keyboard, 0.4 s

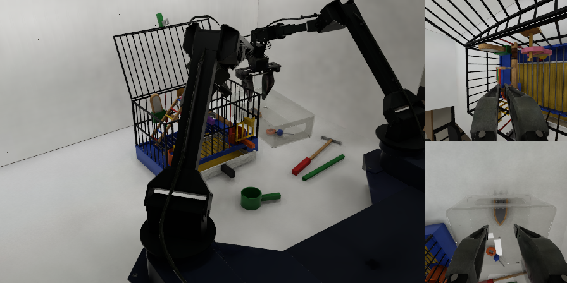R 147 597 1335, 3 100 -1, 89 -2 45, 44. L -71 490 1055, -70 71 -6, 62 65 45, 6. Camera 668, 0 50 87, 100 0 0

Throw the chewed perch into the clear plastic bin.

R> a16 r75 s27 i1 j2 L> a1 r86 s1 x6
